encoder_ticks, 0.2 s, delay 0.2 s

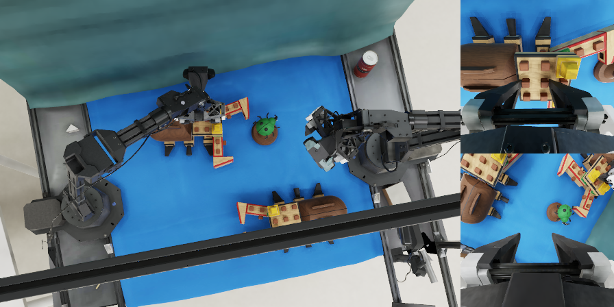R joints -10 -36 28 0 75 -32, 30 -226 272, 7 33 -94, 85 48 23, 55. L joints 28 21 -2 -2 70 -52, 199 71 108, 1 1 -100, -16 -99 -1, 45. Camera -193 47 1399, 20 -3 -98, -18 -98 0
1938,1638,2370,2047,2897,1688,55,2365,2286,2030,2027,2845,1460,45

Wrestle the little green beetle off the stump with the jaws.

1939,1647,2378,2040,2901,1692,55,2332,2319,1962,2022,2864,1448,0
